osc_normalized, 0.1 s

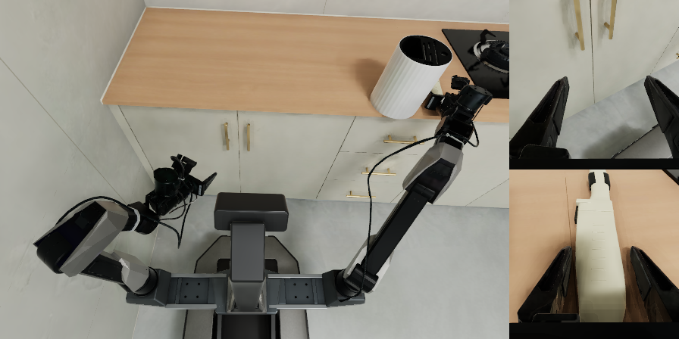R 553 -645 216, 95 -19 -26, -20 -98 1, 59. L 296 143 112, 81 -48 -34, -51 -86 1, 74. Camera -165 0 836, 54 -2 -84, 0 -100 3

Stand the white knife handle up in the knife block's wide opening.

[0.000, 0.000, 0.000, 0.000, 0.000, 0.000, -0.05, 0.000, 0.000, 0.000, 0.000, 0.000, 0.000, -0.42]
